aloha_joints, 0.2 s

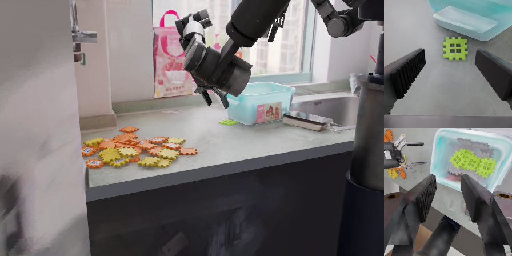R joints -37 81 89 -91 47 134 33, 515 -208 305, 3 43 -90, -5 -90 -43, 33. L joints -130 -91 139 -74 -52 74 39, 567 18 76, 2 -58 -81, -100 -6 2, 66. Camera -306 1113 409, 65 -71 -29, -74 -67 0
[-2.269, -1.582, 2.421, -1.287, -0.914, 1.297, 0.684, 0.89, -0.651, 1.408, 1.552, -1.580, 0.829, 2.345, 0.576, 0.44]

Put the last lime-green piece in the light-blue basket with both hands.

[-2.238, -1.631, 2.505, -1.258, -0.797, 1.265, 0.601, 0.91, -0.651, 1.408, 1.552, -1.580, 0.829, 2.345, 0.576, 0.46]
